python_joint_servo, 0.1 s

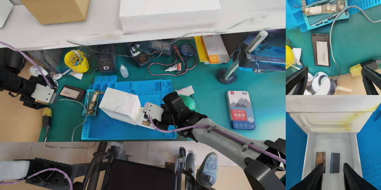R joints 45 122 69 2 -27 -28, 298 7 45, 8 72 -69, 99 -12 -1, 29. L joints 11 91 74 -68 9 109, 300 432 164, 13 -14 -98, -98 12 -15, 80. Camera 141 -45 698, 37 15 -92, 17 -98 -9
right.servo_j([0.780, 2.129, 1.210, 0.035, -0.474, -0.495])
right.gripper.move(0.029)
left.servo_j([0.197, 1.581, 1.294, -1.179, 0.162, 1.896])
left.gripper.move(0.080)

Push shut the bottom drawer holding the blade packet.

right.servo_j([0.731, 1.996, 1.120, 0.014, -0.529, -0.528])
right.gripper.move(0.043)
